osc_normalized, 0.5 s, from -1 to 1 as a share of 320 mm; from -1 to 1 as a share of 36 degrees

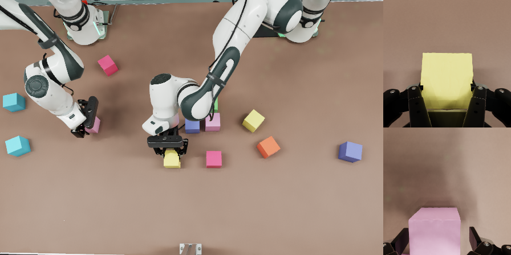R 494 -433 35, -1 3 -100, 100 -6 -2, 88. L 647 -68 43, 58 4 -82, 0 -100 -4, 54. Camera 855 42 1027, -33 -3 -94, -1 100 -3

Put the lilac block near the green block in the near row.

[-0.002, -0.001, -0.001, 0.000, 0.004, 0.003, 0.63, 0.002, -0.001, -0.028, -0.005, 0.000, -0.005, -1.00]
